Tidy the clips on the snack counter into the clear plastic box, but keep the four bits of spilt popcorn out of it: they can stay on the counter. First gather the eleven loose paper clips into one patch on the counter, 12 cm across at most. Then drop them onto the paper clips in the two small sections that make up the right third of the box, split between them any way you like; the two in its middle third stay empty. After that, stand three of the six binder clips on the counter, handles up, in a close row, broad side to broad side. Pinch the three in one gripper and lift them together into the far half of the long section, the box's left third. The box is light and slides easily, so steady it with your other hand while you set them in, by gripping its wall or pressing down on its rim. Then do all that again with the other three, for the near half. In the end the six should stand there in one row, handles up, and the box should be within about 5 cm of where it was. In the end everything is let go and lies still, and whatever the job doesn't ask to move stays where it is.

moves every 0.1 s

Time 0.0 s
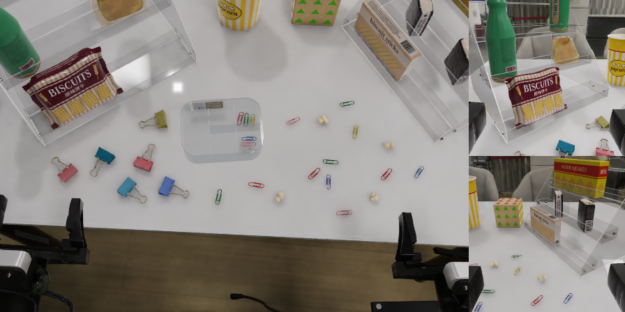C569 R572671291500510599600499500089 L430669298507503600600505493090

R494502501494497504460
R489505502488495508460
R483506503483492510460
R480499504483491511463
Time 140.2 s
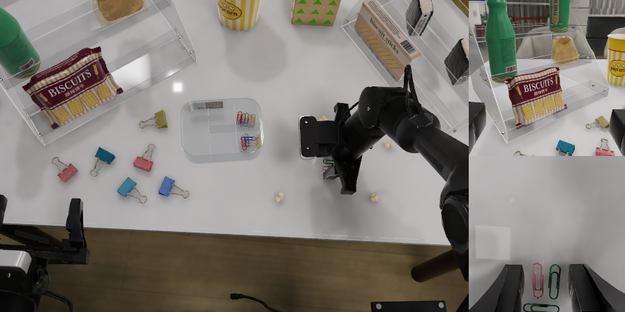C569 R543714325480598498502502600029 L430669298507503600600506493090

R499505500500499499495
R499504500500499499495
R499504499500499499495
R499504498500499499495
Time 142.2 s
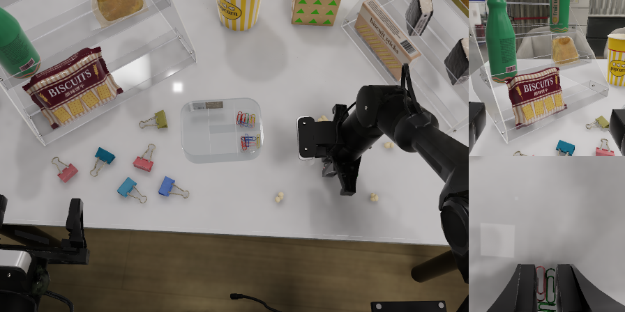C569 R542713324481598495501505600011 L430669298507503600600506493090

R500488505503500501500
R500488505503500501500
R501489505503500501500
R501491505
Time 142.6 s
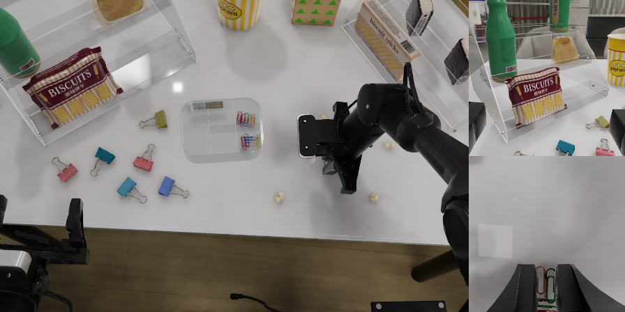C569 R542711324481598497501504600011 L430669298507503600600506493090

R501494503
R500497502
hold
hold
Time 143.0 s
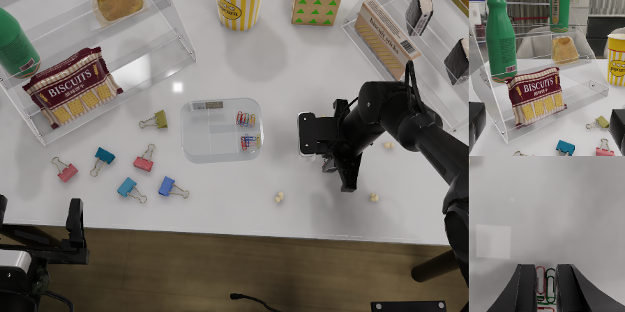C569 R542710325480598498501502600011 L430669298507503600600506493090

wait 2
R497493501
R492486502501499500500
R480481505501498501500
R469479507
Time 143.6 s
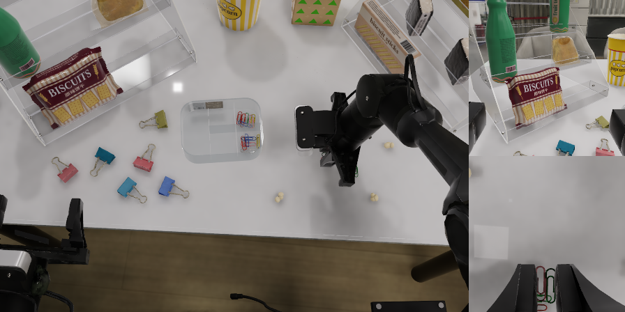C569 R539705327480598499500501600011 L430669298507503600600506493090

R470484505500498501500
R468488505500498501500
R465490505
R462490507500498501500
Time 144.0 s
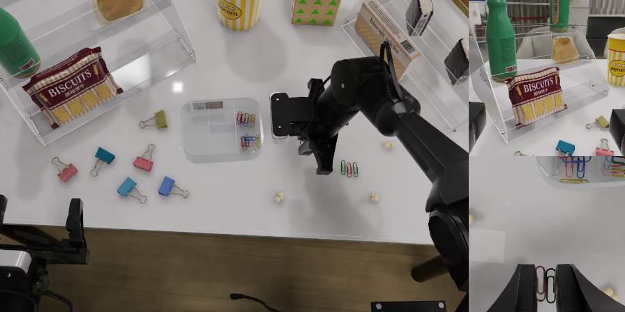C569 R528700330479598500497500600011 L430669298507503600600506493090

R459490508500498501500
R458492508500498501500
R459493508500498501500
R472496505
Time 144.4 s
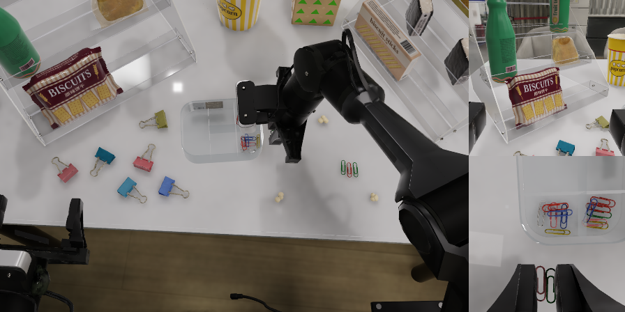C569 R516697333478598499494500600011 L430669298507503600600506493090

R476499504
R478501504501499501500
R477501505
R478501504
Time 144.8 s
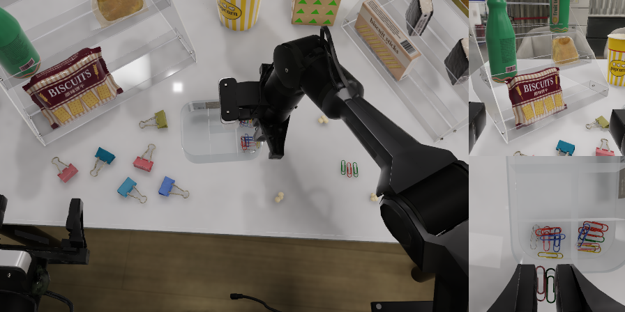C569 R510698335478598499493500600011 L430669298507503600600506493090

R481499503501499502500
R484498503
R489498502
R492497501
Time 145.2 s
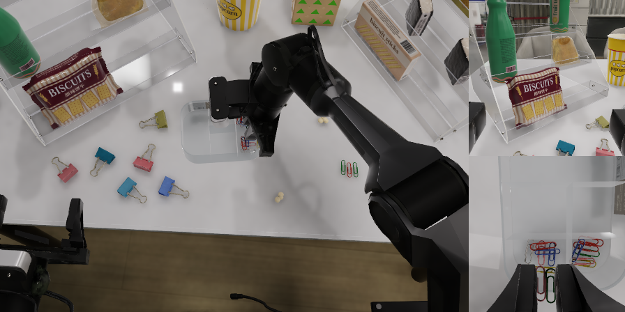C569 R506699336478598498492500600011 L430669298507503600600506493090

R494496500
R494496500
R494496499
R494499499
R495502500
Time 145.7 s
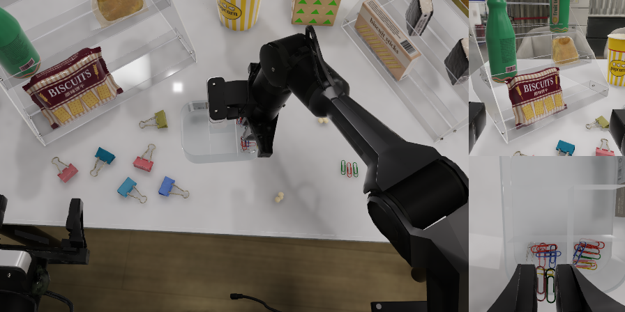C569 R506699336478598498492500600011 L430669298507503600600506493090

R497505500
R498508500
R498507500
R497504501
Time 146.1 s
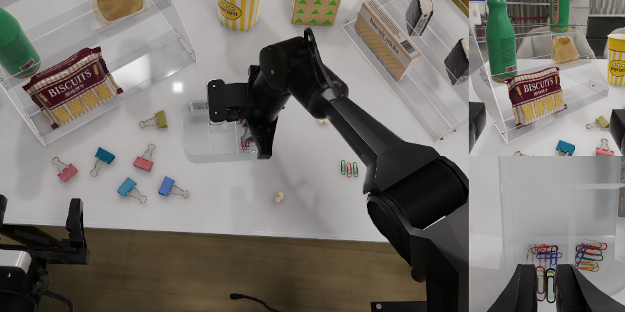C569 R506700336478598498493500600011 L430669298507503600600506493090

R497502500
R497501500
R497501500
R497501500
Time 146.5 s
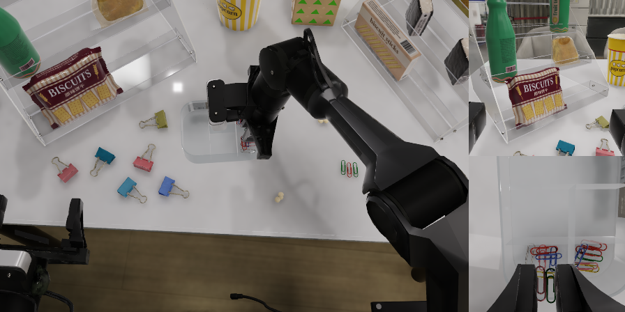C569 R506701336478598499493500600011 L430669298507503600600506493090

R498501500
hold
hold
hold
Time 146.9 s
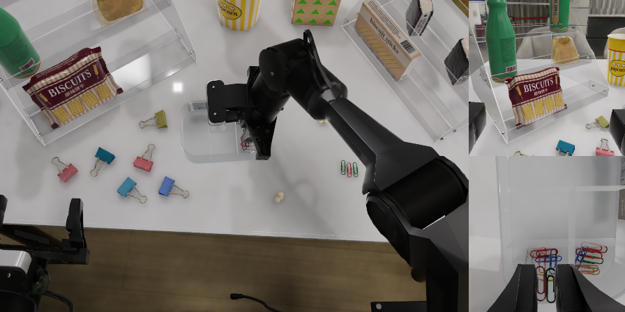C569 R505701336477597499493500600011 L430669298507503600600506493090

hold
R500499500500499500514
R500499500500499500511
R500499500500500500505
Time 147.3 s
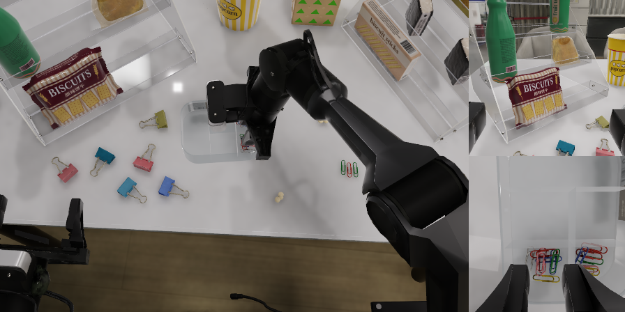C569 R505701336477597499492499600022 L430669298507503600600506493090

hold
hold
hold
R506498499500504500500
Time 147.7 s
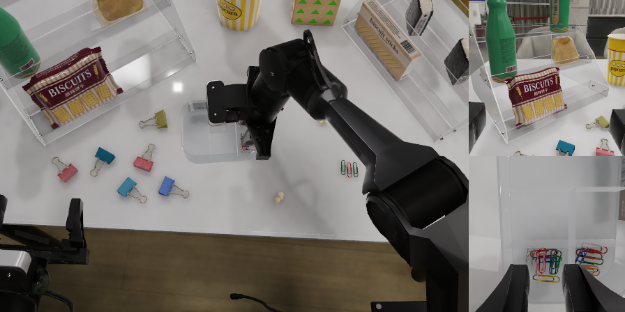C569 R505701336477597499492499600022 L430669298507503600600506493090

R511497497500508500500
R516498497500516500516
R518499498500522500516
R524501499500526500509
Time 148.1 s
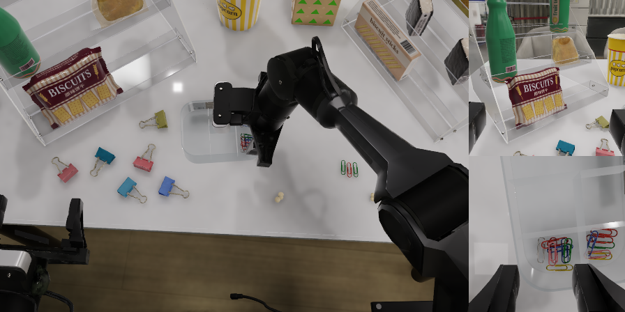C569 R508700333477597501508501600037 L430669298507503600600506493090

R529503499501527500500
R533505499501527499500
R534505500501527499500
R535506500501526499500
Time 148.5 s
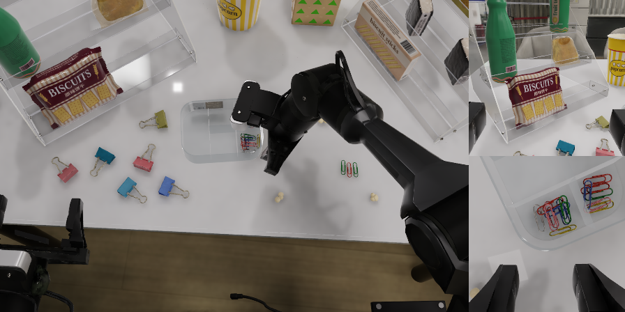C569 R517701330478597507536502593037 L430669298507503600600506493090

R536507500501526499500
R536508499501526499500
R536508499501526499500
R536508499501526498500
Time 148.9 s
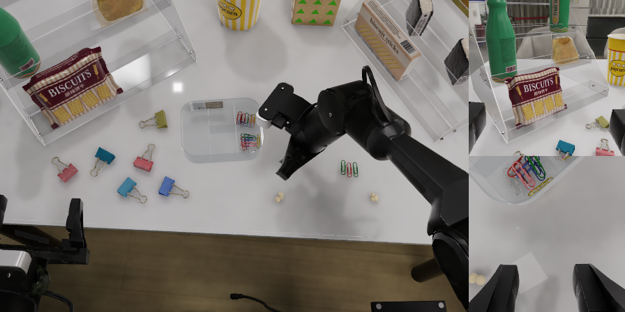C569 R527702327481597512561502579037 L430669298507503600600506493090

R536508499501526498500
R536509499501526498500
R536510499501526498500
R536510499501526498500
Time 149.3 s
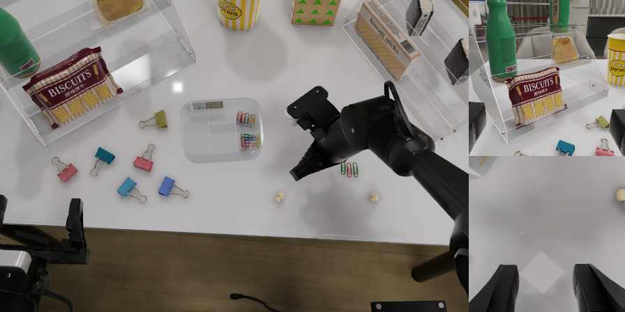C569 R535703324485598515579502561037 L430669298507503600600506493090

R534510500501524498500
R525508502501517498500
R522508502501516498500
R520508502501516498500
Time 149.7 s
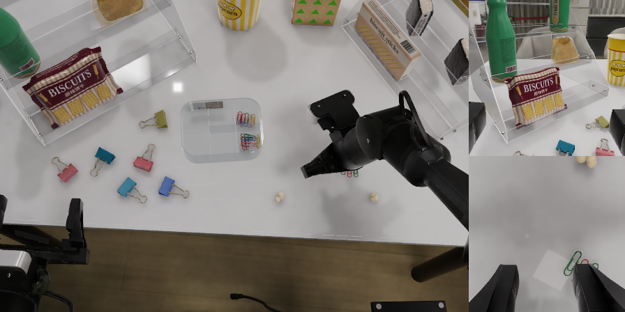C569 R543704322490598518592502539037 L430669298507503600600506493090

R520508502501516498500
R518508503501515498500
R517507503501515497500
R516507503501515497500
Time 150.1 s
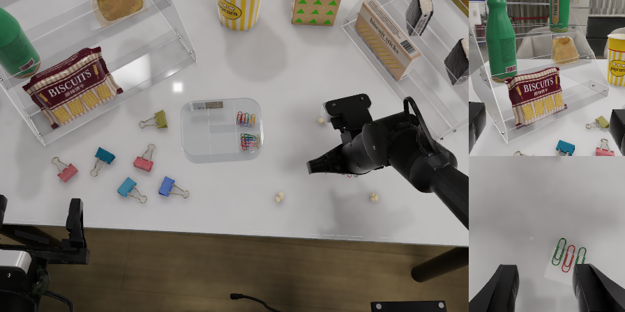C569 R547704321493598519597502524037 L430669298507503600600506493090

R514507503501511497500
R513507503501513498500
R514508503500516498500
R513507504500515497500
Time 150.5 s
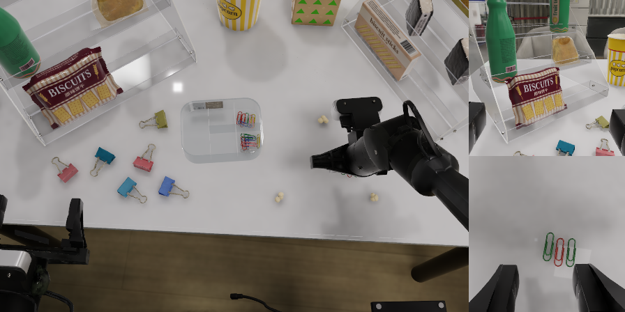C569 R549705321496598520600502508037 L430669298507503600600506493090

R511507504500509497500
R509507503500503497500
R507507503500500497500
R507507503500499496500
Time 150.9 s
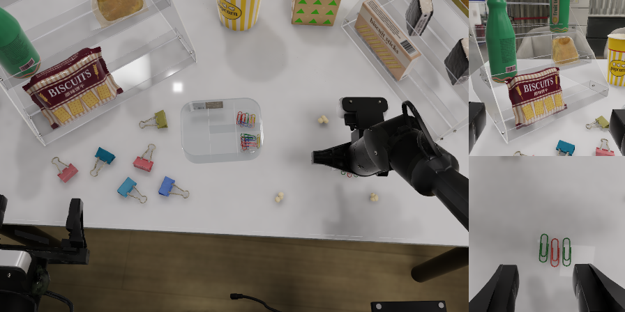C569 R550705321498598520600502499037 L430669298507503600600506493090

R507507503500499496500
R506507502500499497500
R504505502
R502504501
